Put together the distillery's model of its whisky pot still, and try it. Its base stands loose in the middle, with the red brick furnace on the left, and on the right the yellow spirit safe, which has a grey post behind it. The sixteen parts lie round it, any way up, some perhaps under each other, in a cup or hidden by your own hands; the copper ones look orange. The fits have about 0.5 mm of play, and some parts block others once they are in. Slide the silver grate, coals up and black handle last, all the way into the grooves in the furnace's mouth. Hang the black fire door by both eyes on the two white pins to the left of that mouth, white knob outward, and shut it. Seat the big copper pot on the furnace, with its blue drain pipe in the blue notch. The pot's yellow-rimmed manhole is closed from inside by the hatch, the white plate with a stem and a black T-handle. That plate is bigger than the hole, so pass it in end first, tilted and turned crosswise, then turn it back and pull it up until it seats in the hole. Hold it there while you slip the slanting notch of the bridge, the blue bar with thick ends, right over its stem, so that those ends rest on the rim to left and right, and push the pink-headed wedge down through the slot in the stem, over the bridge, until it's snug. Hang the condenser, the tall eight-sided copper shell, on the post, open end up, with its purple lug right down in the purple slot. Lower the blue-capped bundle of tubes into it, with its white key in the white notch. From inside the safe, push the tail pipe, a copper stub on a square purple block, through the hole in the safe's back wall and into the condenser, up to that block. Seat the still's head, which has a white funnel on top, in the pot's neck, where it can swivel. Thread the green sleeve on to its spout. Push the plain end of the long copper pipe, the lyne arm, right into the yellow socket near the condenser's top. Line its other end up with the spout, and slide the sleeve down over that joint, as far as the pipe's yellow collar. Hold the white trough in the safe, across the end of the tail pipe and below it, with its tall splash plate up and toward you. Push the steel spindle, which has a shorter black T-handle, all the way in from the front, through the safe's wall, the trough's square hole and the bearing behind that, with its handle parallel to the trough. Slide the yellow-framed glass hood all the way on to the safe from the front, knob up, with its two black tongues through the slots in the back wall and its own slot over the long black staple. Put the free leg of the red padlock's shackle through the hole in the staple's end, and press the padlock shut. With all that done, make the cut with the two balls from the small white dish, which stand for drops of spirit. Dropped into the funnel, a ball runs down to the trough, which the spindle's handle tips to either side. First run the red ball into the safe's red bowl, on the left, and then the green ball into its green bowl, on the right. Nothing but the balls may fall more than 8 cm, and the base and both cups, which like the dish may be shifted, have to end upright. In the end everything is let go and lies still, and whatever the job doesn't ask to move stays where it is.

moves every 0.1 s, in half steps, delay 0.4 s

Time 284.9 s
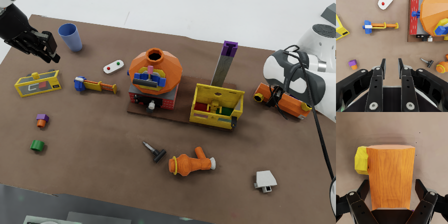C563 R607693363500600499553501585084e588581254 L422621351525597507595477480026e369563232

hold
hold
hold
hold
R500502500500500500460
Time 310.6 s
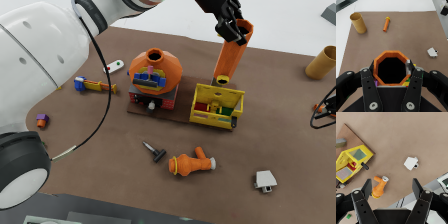C563 R594621298478596514552524418075e594562170 L552606359569570485479499402059e432581277

R499500506
R499498504
R500496502
hold
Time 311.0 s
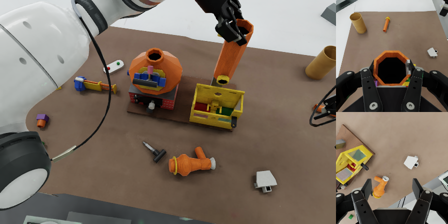C563 R594622298477597513550523416075e594561171 L552606359569570485479499402059e432581277

hold
hold
hold
hold
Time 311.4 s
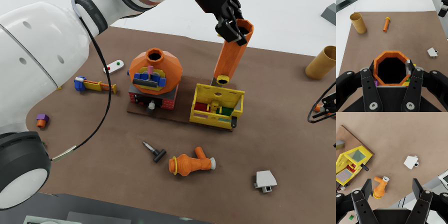C563 R593622299477597512549522416075e593561172 L552606359569570485479499402059e432581277

L498502502
L499504504
L499508506
L500510510
L502514512498500498490
L503516514
L503516516
L503514518
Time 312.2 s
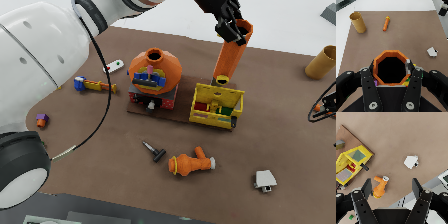C563 R593622299477597512549522416075e593561172 L552606359569571485479499402059e432581277

L503510516
L504506513
L504502513
L504500511
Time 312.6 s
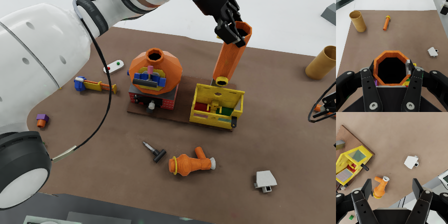C563 R593622299477597512549522416075e593561172 L552608360569571485480498402059e432582277

L504500511
L504500511
L506498509
L507496505
L506496499
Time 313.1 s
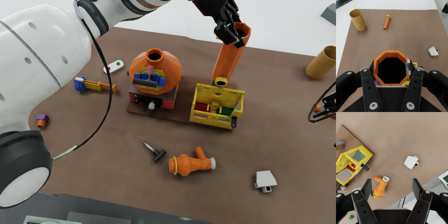C563 R593622299477597512549522416075e593561172 L551609360569571485480498402059e432582277

L503496495
L501496496
L499498496
L499498496
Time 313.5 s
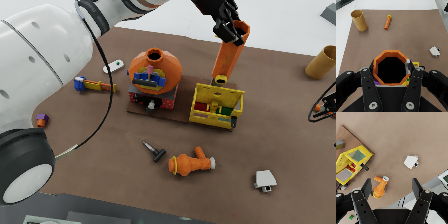C563 R593621299477597512549522416075e593561172 L552610362570570485480499402059e433583278

L499500496
L499502496
hold
hold
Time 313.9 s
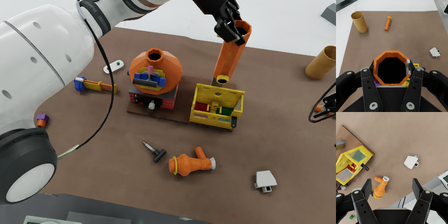C563 R593621298477597512549522416075e593561172 L552609362570570485480499402059e433583279

hold
L498504498
L498508498
L498514498
L498518498
L498516498
L498514498
L498512500
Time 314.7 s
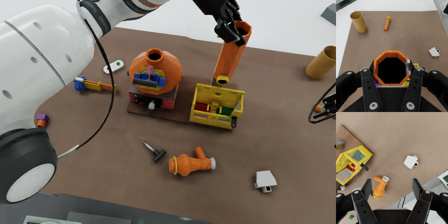C563 R593622298477597512549522416075e593561172 L552609362570570484479498402059e433584279

L500508500
L500506500
hold
hold
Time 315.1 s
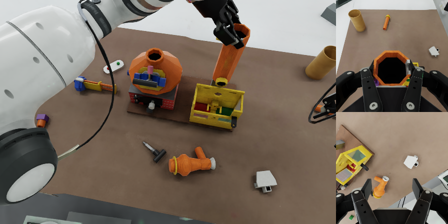C563 R593622298477597512549522416075e593561172 L552611361569570483479497402059e433584279

hold
hold
hold
L498498498
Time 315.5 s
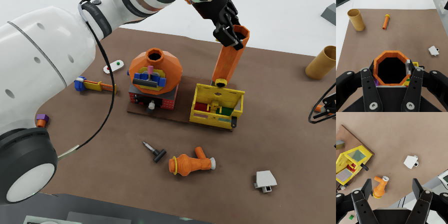C563 R593622298477597512549522416075e593561172 L552612361569570483478497402059e433584279

L495496497
L495494495
L495494495
L497496496
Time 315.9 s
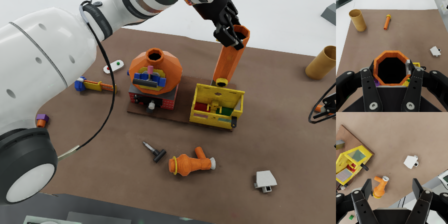C563 R593622298477597512549522416075e593561172 L553613362570570484479498402059e433584279

hold
hold
hold
hold
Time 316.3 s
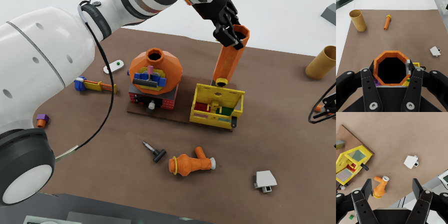C563 R593622298477597512549522416075e593561172 L552612362570570484479498402059e433583278

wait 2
L502504500
L500508500
L500510500
L500510498
L500506498
hold
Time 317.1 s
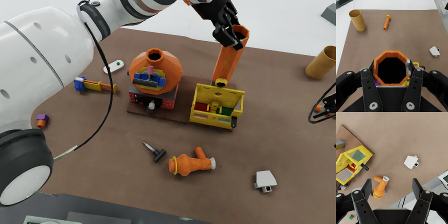C563 R593622298477597512549522416075e593561172 L552612361570570484479498402059e432582278

hold
hold
hold
hold
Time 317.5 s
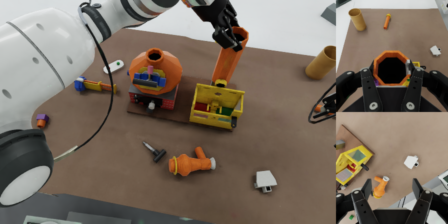C563 R593622298477597512549522416075e593561172 L552614361570570484479498402059e433582278

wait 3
L498502500
L500506500
L500508500
L500510500
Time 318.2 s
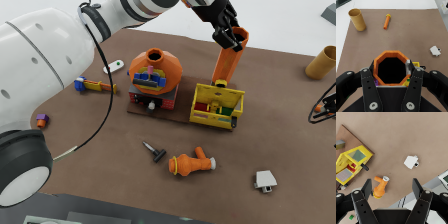C563 R593622298477597512549522416075e593561172 L552614361570570484479498402059e432582277

L500512500
L500512500
L500512500
L498512498
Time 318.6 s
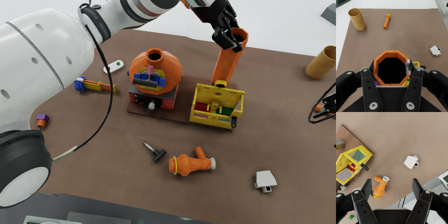C563 R593622298477597512549522416075e593561172 L552614361570570484479498402059e432582277

L498510498
L498508498
L498506498
L498504500
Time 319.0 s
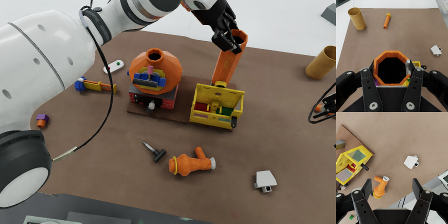C563 R593622298477597512549522416075e593561172 L552616361570570484479499402059e432582277

hold
hold
hold
L498506500
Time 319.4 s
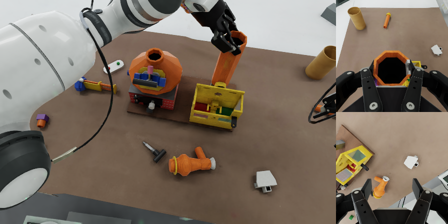C563 R593622298477597512549522416075e593561172 L552617361570570484479499402059e432581277

L498510500
L498516500
L498520500
L498518500
L498518500
L498518498
L498516498
L498516498
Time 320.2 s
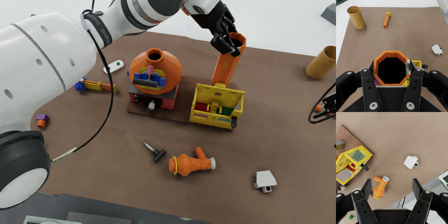C563 R593622298477597512549522416075e593561172 L552619361570570484479499402059e432581277

L498516498
L498514498
L498512498
L498512500
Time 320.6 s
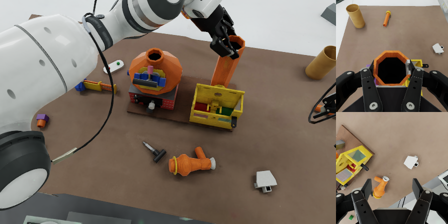C563 R593622298477597512549522416075e593561172 L552621361570570484479498402059e432581277

L498508500
L498506498
L498506500
L498506500
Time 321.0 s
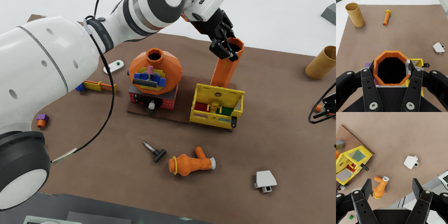C563 R593622298477597512549522416075e593561172 L552624361570570484479499402059e432581276

L498506500
L498506500
L498506500
L498506500
L498506500
L498506500
L498506498
L498506498
L498506500
L498506500
L498506500
L498506500
L498506500498500500514
L498506500498500500512
L498506500498500500512
L500504500498500500507
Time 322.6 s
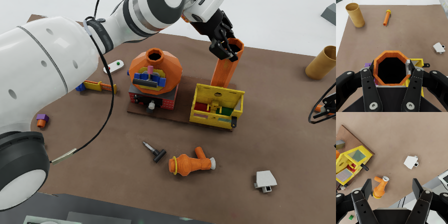C563 R593622298477597512549522416075e593561172 L552624361570570484479499402059e432581276

L504490501
L506482501
L506482501
L506484501
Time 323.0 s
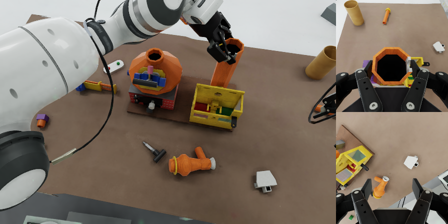C563 R593622298477597512549522416075e593561172 L551626361569570484480497402071e432581276

L504490501
L502496500
hold
hold
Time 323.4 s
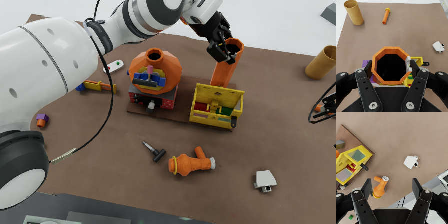C563 R593622298477597512549522416075e593561172 L551625361570570484480498402071e432581276

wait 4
L494492503
L485486507
L471472509
L459460509
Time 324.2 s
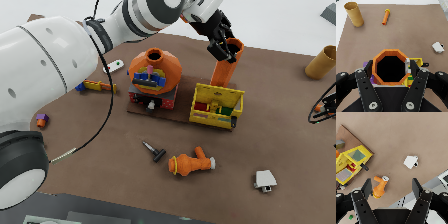C563 R593622298477597512549522416075e593561172 L552624361570570484479498402071e432581276

L445450510501500504500
L435444510503500506500
L419452511504498511500
L407464513505498515500
L416480509505498517500
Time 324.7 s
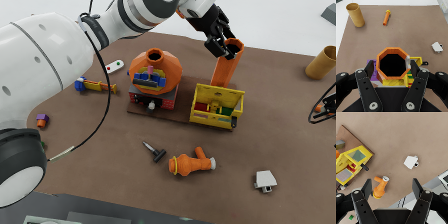C563 R593622298477597512549522416075e593561172 L549621362570569483479498402071e430580277

L412500508506498519513
L407516505504498520513
L401524504504498522512
L395534503506498521500
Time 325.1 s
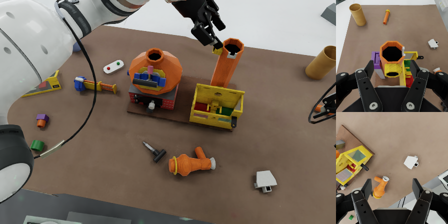C563 R593622298477597512549522416075e593561172 L538613364569571483478498402071e426577276

L391538502506498521500
L390544498508500521500
L415534493507502515500
L415536493507502515500
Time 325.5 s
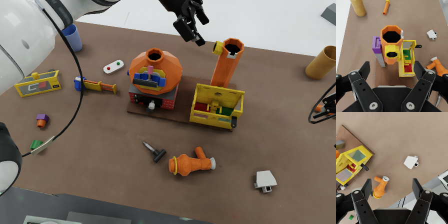C563 R593622298477597512549522416075e593561172 L527613366563576484479498402084e423575274

L411542494507502517500
L400548496508502519500
L420538494507502515500
L416538495507502515500
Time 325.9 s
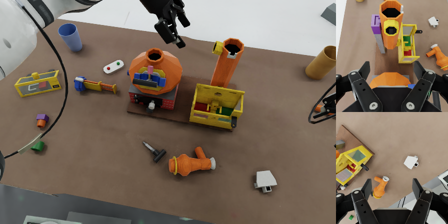C563 R593622298477597512549522416075e593561172 L514617368558580486480498402084e419572271

L412540496507502517500
L402546498508502519500
L422536498507502515500
L420536496507502515500
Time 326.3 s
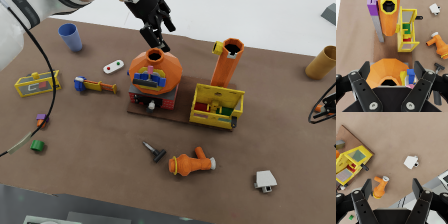C563 R593622298477597512549522416075e593561172 L504623369553584487480498402084e416570269

L414538497507502517500
L404544499509502519500
L422534498509502515500
L420536498509502515500
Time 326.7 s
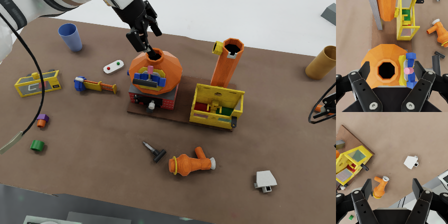C563 R593622298477597512549522416075e593561172 L493628370547587488480497402084e413568268

L417538501509502515500
L407544503511502516500
L425534501511502514500
L423536500509502515500
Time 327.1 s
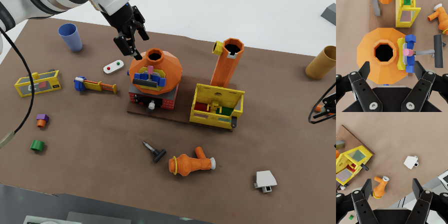C563 R593622298477597512549522416075e593561172 L482634370541590488480496402084e411567266

L418536499509502517500
L407542503509502517500
L425532501510502512500
L423534500511502514500
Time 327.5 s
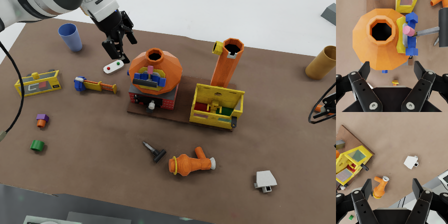C563 R593622298478597512549522416075e593561172 L472639371536593489480497402084e409566265

L416534499509502517500
L409538500509504519500
L427528499508504513500
L423530500508504513500
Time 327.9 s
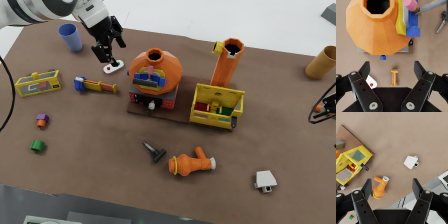C563 R593622298478597512549522416075e593561172 L462645373531595491480497402084e408566264

L417532501509504515500
L407536503511504518500
L427528499511504514500
L425526499509504515500
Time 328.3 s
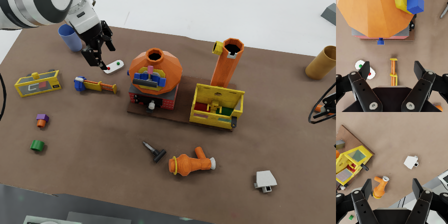C563 R593622298478597512549522416075e593561172 L451650373525597492481497402084e406565264

L418526499509504515500
L405528501509504517500
L425522499508504513500
L423522500509504515500
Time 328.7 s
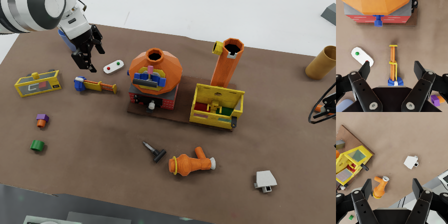C563 R593622298478597512549522416075e593561172 L440655375519598494481497402084e405565263

L419524501509506517500
L417526501509506517500
L419540501509506519500
L429546501509506517500
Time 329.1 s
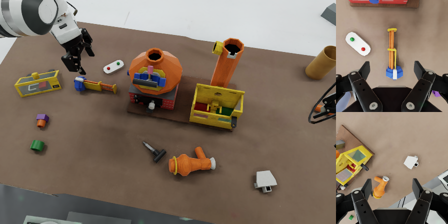C563 R593622298478597512549522416075e593561172 L429659376513599495481497402084e403565263

L443544500509506515500e483498497
L461544499506506513500e486500501
L472542501506504513500
L480538504506504511500
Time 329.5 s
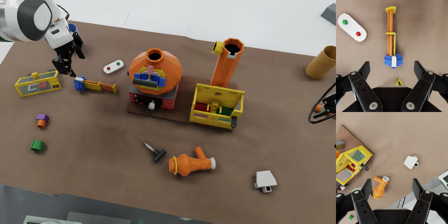C563 R593622298478597512549522416075e593561172 L418664377506600497481498402084e402565264

L489536504506502511500
L493532507506502509500
L493530507506502509500
L494528509506500509500
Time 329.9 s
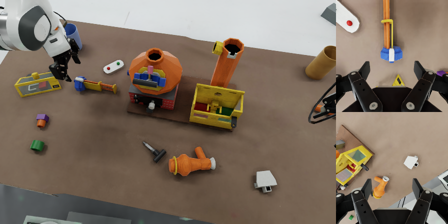C563 R593622298478597512549522416075e593561172 L413670376502600498480498402084e401565264

L492528510506500509500
L494526509506500509500
L493522507505502507500
L495516507505502507500
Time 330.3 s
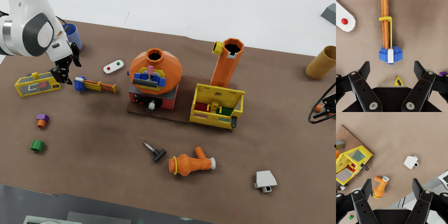C563 R593622298478597512549522416075e593561172 L412674376501600498479499402084e401565265

L495510507505502507500
L496508509505502507500
L496506509503502508500
L495506507503502508500
